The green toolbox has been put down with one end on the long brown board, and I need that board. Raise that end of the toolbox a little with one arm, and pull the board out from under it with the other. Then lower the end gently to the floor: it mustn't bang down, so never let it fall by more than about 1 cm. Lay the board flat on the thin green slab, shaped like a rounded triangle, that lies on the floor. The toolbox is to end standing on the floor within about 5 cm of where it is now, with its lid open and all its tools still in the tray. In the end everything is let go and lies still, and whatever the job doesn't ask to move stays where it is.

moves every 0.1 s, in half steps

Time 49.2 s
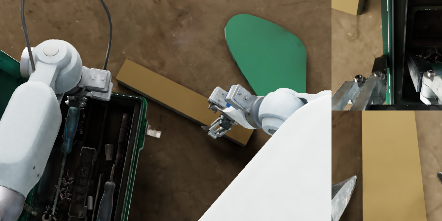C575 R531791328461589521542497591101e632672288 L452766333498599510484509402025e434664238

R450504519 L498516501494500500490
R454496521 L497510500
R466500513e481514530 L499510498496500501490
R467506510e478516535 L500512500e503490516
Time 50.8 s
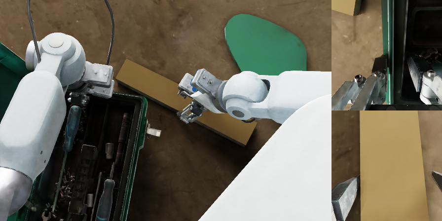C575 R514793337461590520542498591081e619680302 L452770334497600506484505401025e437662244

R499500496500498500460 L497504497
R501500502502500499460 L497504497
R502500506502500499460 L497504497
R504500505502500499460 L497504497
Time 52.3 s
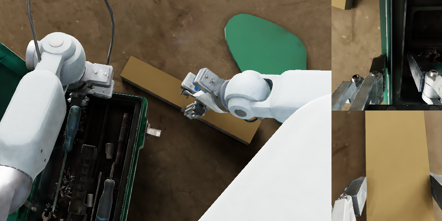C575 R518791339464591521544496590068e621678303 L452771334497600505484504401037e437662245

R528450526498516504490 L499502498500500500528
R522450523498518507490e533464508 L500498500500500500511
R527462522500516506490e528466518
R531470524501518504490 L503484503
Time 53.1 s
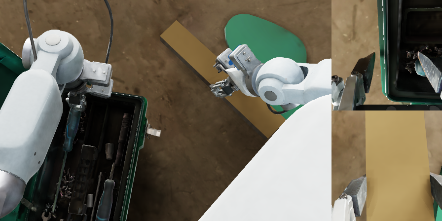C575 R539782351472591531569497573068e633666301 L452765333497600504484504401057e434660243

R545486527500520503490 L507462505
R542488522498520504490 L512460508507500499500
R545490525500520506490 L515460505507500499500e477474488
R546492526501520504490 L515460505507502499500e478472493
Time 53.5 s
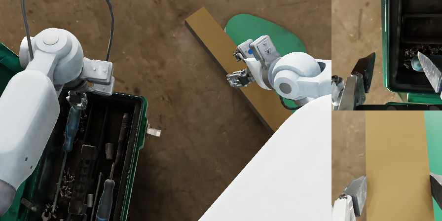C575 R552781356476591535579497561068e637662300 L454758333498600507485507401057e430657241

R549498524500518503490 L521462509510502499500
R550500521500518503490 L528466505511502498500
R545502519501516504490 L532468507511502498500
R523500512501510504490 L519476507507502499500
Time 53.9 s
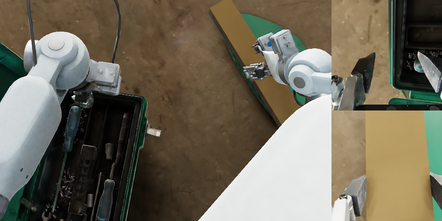C575 R563782360481591538585496552068e640659297 L458752333499599513485513402057e428655238

R517500504498506504490 L508488506
R515500503500504506490 L500494506
R519502507 L498496504e494486502
R512502505500504503490 L498496504e493484504
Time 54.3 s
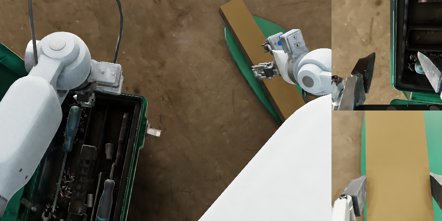C575 R569784361482591538587497549068e641657296 L460751333499599514484514402057e427654238

R507498505 L495496504
R503498503 L501498502
R501500502
R500498503501502504490
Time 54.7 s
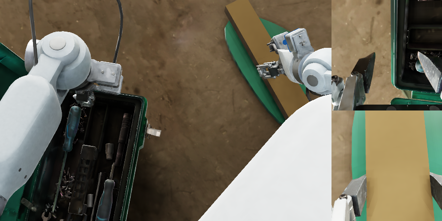C575 R573784362483591538587496548068e642656296 L460751334499599515484514402057e427653238

R501498504
R498498501
R494498500
R487496500
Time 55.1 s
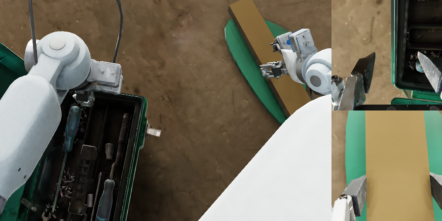C575 R575785362483591538588496548068e642656295 L459751334499599515484514402057e427653238

R486494502
R486494502
R486494502
R489496499
R492496499
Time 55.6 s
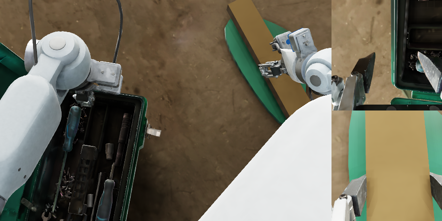C575 R573784363482590539588497548068e642656295 L460751334499599515484514402057e427653238

R494498500
hold
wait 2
R499508498
R499514498
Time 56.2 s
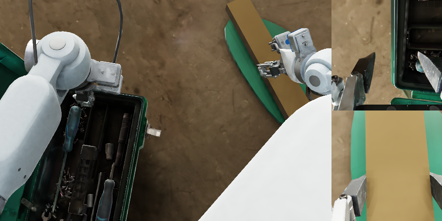C575 R572785362481590539588498548068e642656295 L460751334499599515484514402057e427653238

R503518500
R504518502
R503516500
R502512499
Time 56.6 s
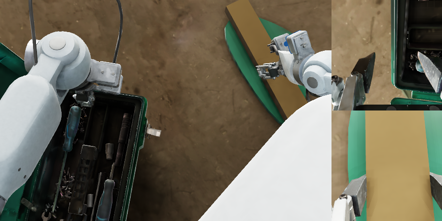C575 R573788363481590539588498548068e641658295 L460751334499599515484514402057e427653238

R503510500
R503510500
R503506500
R502504499
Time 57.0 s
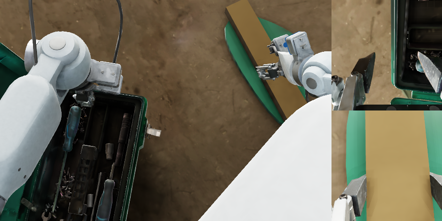C575 R573789363481590539588498548068e640659295 L460751334499599515484514402057e427653238

hold
hold
R504502499
R504502499
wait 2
R502502499500502500534
R502502499500502500534
R500502497499500498529
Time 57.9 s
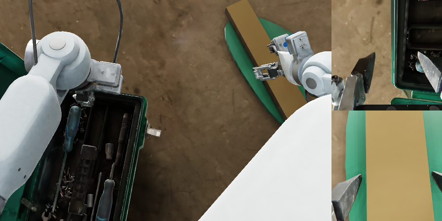C575 R573789363481590539588498547094e640659295 L460751334499599515484514402057e427653238

R502502496499500498511
R500502497
R502502496
R502502496
hold
R502474499
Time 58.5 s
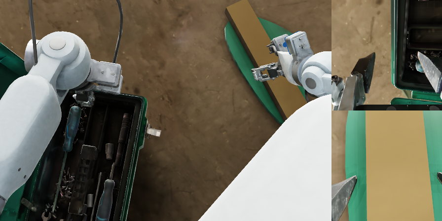C575 R573788363482590539588498547101e641658295 L460751334499599515484514402057e427653238

R502446499
R497424503
R496416501
R496414501
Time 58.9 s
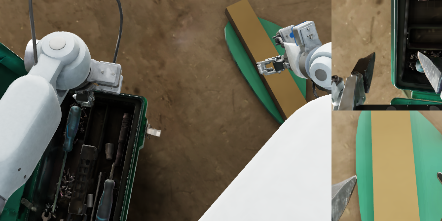C575 R573776363482590539588498547101e645650295 L460751334499599515484514402057e427653238

R496416501
R494450500
R494482500
hold
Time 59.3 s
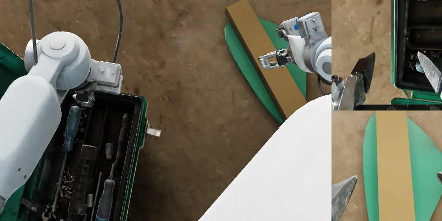C575 R572765363481590539588498547101e648643295 L460751334499599515484514402057e427653238

hold
hold
hold
hold
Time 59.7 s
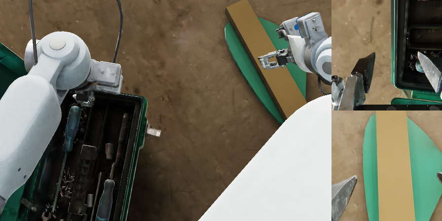C575 R573765363481590539588498547101e648643295 L460751334499599515484514402057e427653238

hold
hold
hold
hold
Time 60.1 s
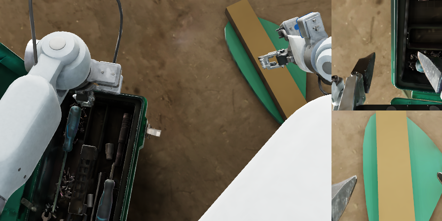C575 R573765363481590539588498547101e648643295 L460751334499599515484514402057e427653238

hold
hold
hold
hold
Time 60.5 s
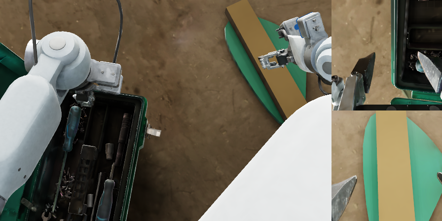C575 R573765363481590539588498547101e648643295 L460751334499599515484514402057e427653238

done
